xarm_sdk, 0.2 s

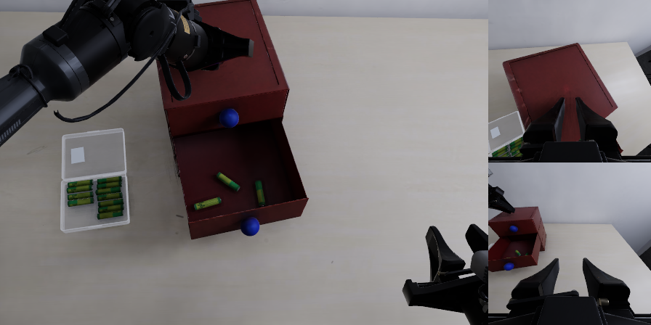R 175 -288 243, 91 7 -42, 8 -100 1, 41. L 435 16 241, 52 -32 -79, -20 -95 25, 20. Camera 14 -19 722, 46 -3 -89, 3 -100 5
right.set_servo_cartesian([175.1, -288.1, 243.4, 178.3, -65.4, 6.4])
right.set_gripper_position(352)
left.set_servo_cartesian([434.9, 15.8, 241.4, 162.6, -33.8, -2.1])
left.set_gripper_position(171)

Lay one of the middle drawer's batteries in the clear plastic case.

right.set_servo_cartesian([177.2, -288.1, 251.4, 179.0, -66.7, 5.7])
right.set_gripper_position(355)
left.set_servo_cartesian([353.5, -3.8, 261.7, 168.1, -34.8, -15.1])
left.set_gripper_position(178)
